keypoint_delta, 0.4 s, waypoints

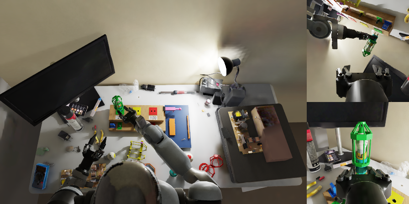R -175 1205 557, -67 32 67, 71 0 71, 34. L -239 1084 342, 39 -7 92, -80 47 38, 72. Camera 1305, 2 90 44, 100 -2 0

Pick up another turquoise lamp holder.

R500508502524500524476500476 L500500500500500500500500500
